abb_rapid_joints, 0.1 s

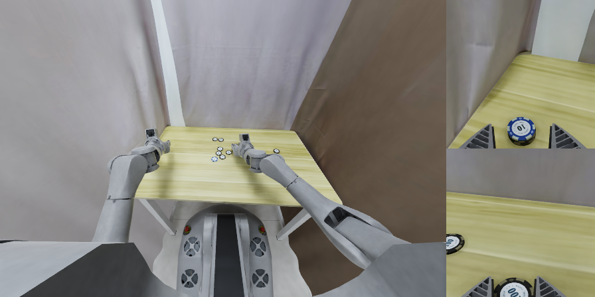R joints -57 -24 -34 -102 42 -34 -32, 534 -69 16, 86 16 -49, 18 -98 0, 36. L joints 77 11 -8 -126 -29 58 28, 469 369 81, 83 26 -50, 30 -96 0, 51. Base. Camera -110 25 571, 74 -1 -68, 0 -100 1
T_ROB_R: MoveAbsJ [-57.2,-23.8,-34.1,-102.0,42.2,-34.4,-31.7], vmax, fine, tool0;
T_ROB_R: g_MoveTo 36.1;
T_ROB_L: MoveAbsJ [77.0,10.6,-8.0,-126.2,-29.1,57.6,28.4], vmax, fine, tool0;
T_ROB_L: g_MoveTo 51.3;
Set_base [0.0,0.0,0.0];

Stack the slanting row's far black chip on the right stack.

T_ROB_R: MoveAbsJ [-57.0,-23.8,-33.6,-102.9,43.0,-36.0,-32.1], vmax, fine, tool0;
T_ROB_R: g_MoveTo 27.9;
T_ROB_L: g_MoveTo 52.0;
